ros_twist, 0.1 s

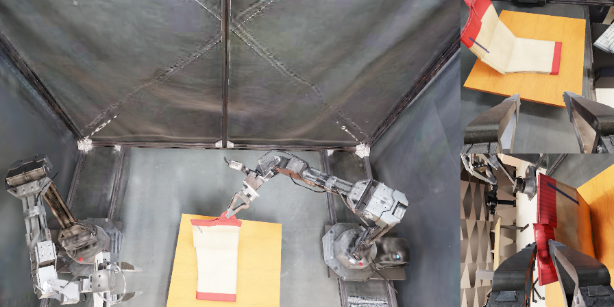R 68 -18 259, -65 70 -30, 40 -2 -92, 10. L -137 224 298, 14 -80 -58, -99 -16 -1, 50. Camera -214 -6 1243, 44 -1 -90, 1 -100 2

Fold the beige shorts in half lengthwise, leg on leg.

right_twist: {linear: {x: -0.137, y: 0.015, z: 0.030}, angular: {x: 0.00, y: -0.30, z: 0.07}}
right_gripper: {position: 0.000}
left_twist: {linear: {x: 0.000, y: 0.000, z: 0.000}, angular: {x: 0.00, y: 0.00, z: 0.00}}
left_gripper: {position: 0.050}
